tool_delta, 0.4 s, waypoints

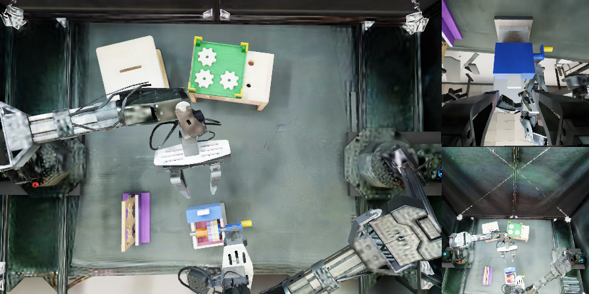R 52 766 -183, -6 86 50, 13 50 -85, 39. L -32 659 -61, 13 66 -74, 99 -1 16, 45. Camera 884, 2 100 6, 100 -2 0

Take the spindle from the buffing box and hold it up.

R499498532500500500501 L500500500500500500500
